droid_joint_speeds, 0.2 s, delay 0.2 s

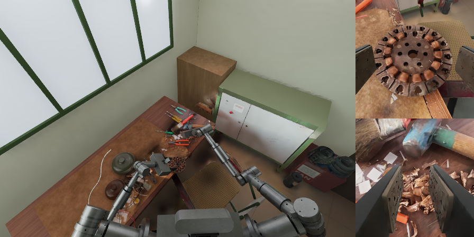R joints 157 -108 -85 -42 1 60 15, 730 -30 75, 62 17 -77, 26 -97 0, 24. L joints 73 109 -75 -103 -31 69 28, 452 105 78, 33 -67 -67, -90 -44 0, 78. Camera -97 64 1222, 65 -1 -76, -3 -100 -2

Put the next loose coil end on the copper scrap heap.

[0.00, 0.00, 0.00, 0.00, 0.00, 0.00, 0.00, 0.69, 0.00, -0.01, -0.01, 0.01, -0.05, -0.02, 0.05, 0.00]
